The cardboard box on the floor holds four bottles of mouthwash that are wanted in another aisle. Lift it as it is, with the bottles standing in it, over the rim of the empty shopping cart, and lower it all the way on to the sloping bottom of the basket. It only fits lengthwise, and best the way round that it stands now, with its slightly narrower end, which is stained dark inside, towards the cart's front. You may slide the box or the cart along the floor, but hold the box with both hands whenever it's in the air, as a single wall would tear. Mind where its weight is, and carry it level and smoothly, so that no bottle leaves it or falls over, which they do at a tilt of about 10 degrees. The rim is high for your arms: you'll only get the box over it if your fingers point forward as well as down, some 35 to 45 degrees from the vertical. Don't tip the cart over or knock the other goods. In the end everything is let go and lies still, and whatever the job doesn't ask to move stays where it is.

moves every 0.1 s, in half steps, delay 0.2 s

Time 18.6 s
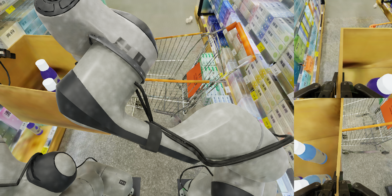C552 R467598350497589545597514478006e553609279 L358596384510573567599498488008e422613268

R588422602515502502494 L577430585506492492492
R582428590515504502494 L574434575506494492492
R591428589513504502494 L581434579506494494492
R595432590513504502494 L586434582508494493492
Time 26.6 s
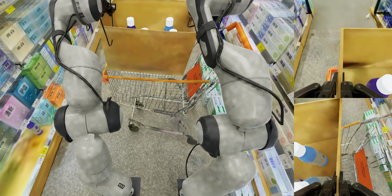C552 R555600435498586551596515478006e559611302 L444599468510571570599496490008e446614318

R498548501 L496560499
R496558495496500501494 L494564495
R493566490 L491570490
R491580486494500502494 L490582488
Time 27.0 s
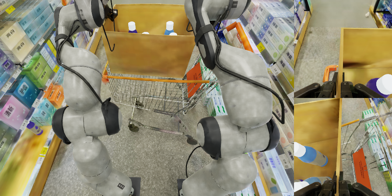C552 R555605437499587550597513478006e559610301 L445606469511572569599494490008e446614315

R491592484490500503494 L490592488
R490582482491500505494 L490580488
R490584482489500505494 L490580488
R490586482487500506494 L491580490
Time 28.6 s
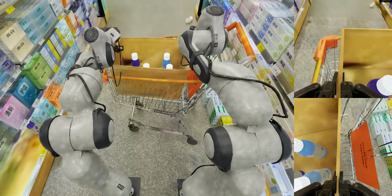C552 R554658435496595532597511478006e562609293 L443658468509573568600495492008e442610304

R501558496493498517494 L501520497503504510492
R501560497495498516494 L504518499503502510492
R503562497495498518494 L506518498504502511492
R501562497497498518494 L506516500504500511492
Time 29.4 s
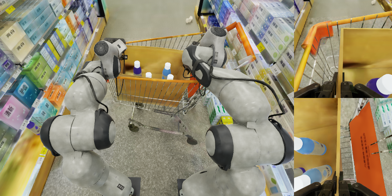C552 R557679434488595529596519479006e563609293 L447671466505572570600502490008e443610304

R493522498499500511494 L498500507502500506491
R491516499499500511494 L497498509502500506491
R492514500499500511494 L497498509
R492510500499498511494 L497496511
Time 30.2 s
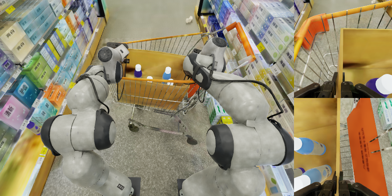C552 R558688433486594530595521478006e564609293 L448675465504571571599504490009e443610304

R488516502499498509494 L491514511
R488514502497500509494 L491514511500500506491
R490514501496500508494 L492514509498500507491
R489514499496500508494 L492512509497500505491
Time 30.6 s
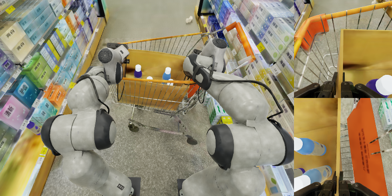C552 R558689433485594531595522479006e564609293 L448676465504570572599504491009e443610305

R489514499494500508494 L492512509497502505491
R489514497494498508494 L492512509497502505491
R489512497494498508494 L492512509497502505491
R489512497494498508494 L492512509497502505491
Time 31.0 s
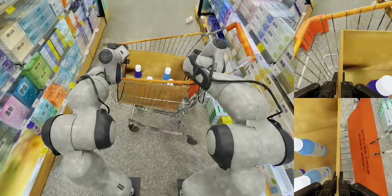C552 R558689434485594532595522479006e564609293 L448676465504569572599504491009e443610305

R489512497494498508494 L492512509495502506491
R489512497494498508494 L492512509495502506491
R489512497494500506494 L492512509495502506491
R489512497494500506494 L492512509495502506491
R491512497493500504494 L492512509495502506491
R491512497493500504494 L492512509495502506491
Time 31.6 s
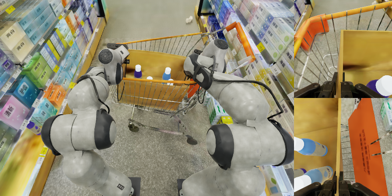C552 R558689434483593532595524480006e564609293 L448676465504569572599504491009e443610305

R491512497492500502494 L492512509495502506491
R491512497492500502494 L492512509495502506491
R491512497492500502494 L492512509
R491512497494500502494 L492512507
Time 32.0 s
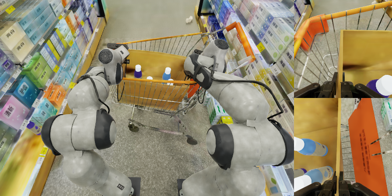C552 R558689434483593532595525480006e564609293 L448676466504570572599505490009e443610305

R491512497494500502494 L491512505
R491512497494500502494 L491512505
R491512497494500502494 L491512505
R491512497494500502534 L491512505499498503531
R491512497494500502534 L491512505499498503531
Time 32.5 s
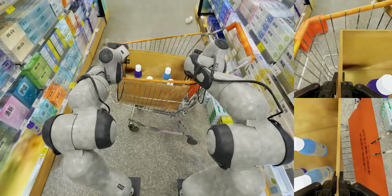C552 R558689434483593532595525480006e564609293 L448676466504570572599506489009e443610305

R491512497494500502533 L491512505499498503531
R500510500496500499521 L489522499496498501522
R509504501497500499509 L486536494492496502510
R511498503 L485540492492496502500
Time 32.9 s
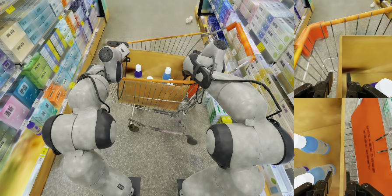C552 R556690433481593530594526480035e563609293 L449672467504568573599506489034e443610305

R511494503 L485540492492496502500
R513492502 L485540492492496502500
R513494502 L485540492492496502500
R513494502 L485540492492496502500
R513496502 L486536494494496500500
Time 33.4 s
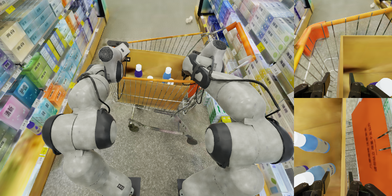C552 R555691433481594529594526479039e563609294 L449672467504568573599506489039e443610305

R513496500 L488526495
R517484501 L492500496
R519470500 L499478496
R527442498501502496500 L502448493
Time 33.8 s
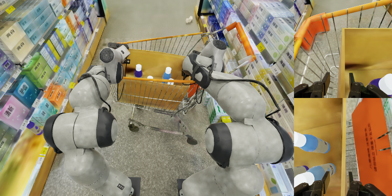C552 R555691433481594529594526480039e563609294 L448677467502570571599507490039e444611306

R532418494 L506422492
R534390487502504493514 L507396483499500498514
R537368478503504489514 L509378476499502496514
R530352470505506484540 L506376467499502496540
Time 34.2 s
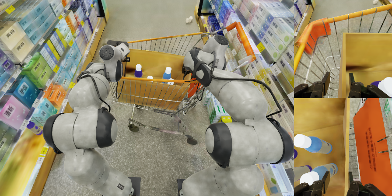C552 R556684434480594529594526480040e563609294 L448672468502570571599507491039e443610305

R524344463507508481531 L503380461499502496531
R513352460506508479533 L498396459499500496534
R506360460508508479520 L496408459498500494522
R509398468507508481509 L496434466498500494510
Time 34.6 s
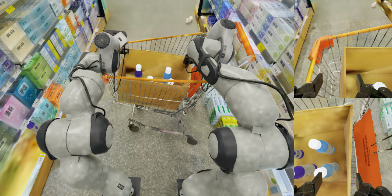C552 R557663432484594531596523481073e564609290 L448655465503570571599506490071e441609300

R514432477505510484500 L498458473
R520462483502510487500 L502476479
R523476487502510487500 L503484482
R523478487502508487500 L505486484
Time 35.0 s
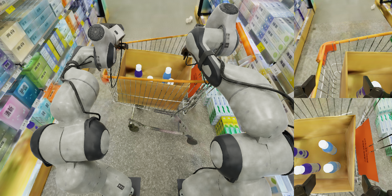C552 R554648428489593534597518482087e565609286 L447645461504570571599504491087e439609296

R521476487503508489500 L503482482
R521474485503508489500 L503480482
R522480485501508491500 L503482482
R523484487501508491500 L503486482
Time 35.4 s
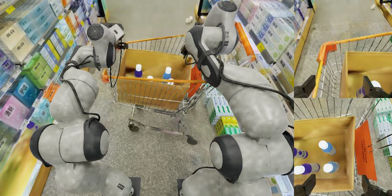C552 R554646428491593535597516482087e565608286 L447645461504571571599504491087e439609296

R523488487501508491500 L505488484
R524490488501508491500 L505490484
R524492488501508491500 L506490486
R524492488501510491500 L506490486
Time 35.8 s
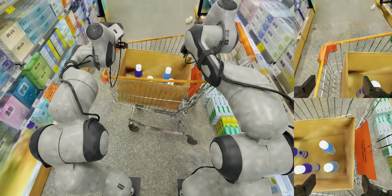C552 R554644428492593535597515482087e564608286 L446644461504571571599504491087e439609296

R524492488501510491500 L504490486
R524492488502508493500 L504490486
R524492488502508493500 L503490484
R524492488502508493500 L504490486
R524492488502508493500 L504490486
R524492488502508493500 L506490486
R524492488502508493500 L506490486
R520492490502506493500 L506490486
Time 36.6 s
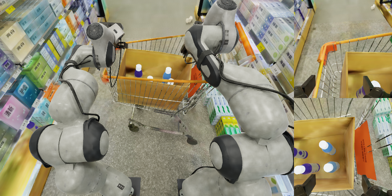C552 R554644428492593535597515481087e565608286 L446644461504571571599504491087e439609295

R513494490501504496500 L504490486
R505500490 L503490484
R500502494 L504490486
R501504496 L503492489
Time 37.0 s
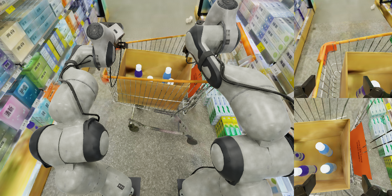C552 R557643427496593536597513479087e565608285 L447644461504571571599504491087e439609295

R499506496 L503494489
R501506496 L503496491
R501506496 L503496491
R501506496 L503496491
R499506496 L503496491
R499506496 L503496491
R499504496 L503496491
R499504496 L502496493
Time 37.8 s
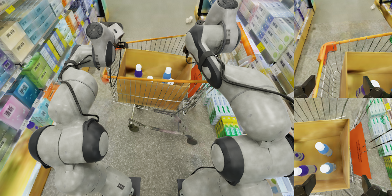C552 R557643427496593536597512478087e565608284 L447643460504571571599504491087e439609295

R501504497 L500500494
R501504497 L501502496
R499504498 L501504497
R499504498 L502506499
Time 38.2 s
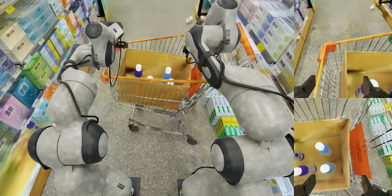C552 R557643427496593536597512478087e565608284 L447642459504571571599504490087e439609294

R501504497 L502506499
R501504497 L502506499
R501504497 L502506499
R499504498 L502506499
R499504498 L500506500
R499504498 L500504500
R499504496
R499504496
R499504496
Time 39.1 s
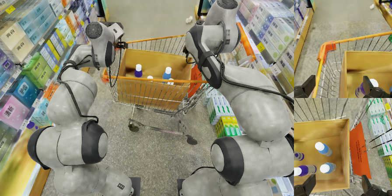C552 R557643426496593535597512478087e565608284 L447642459504571570599504490087e438609294

R499504496
R499504496
R499504498
hold
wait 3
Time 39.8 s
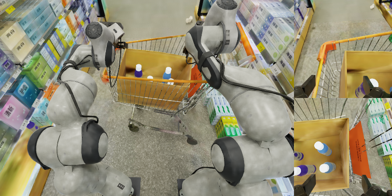C552 R557643426496594535597512478087e565608284 L447643459504571570599504490087e438609294

hold
hold
hold
hold
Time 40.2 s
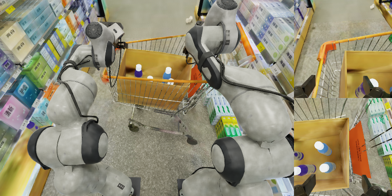C552 R557643426496594535597512478087e565608284 L447643459504571570599504490087e438609294

done
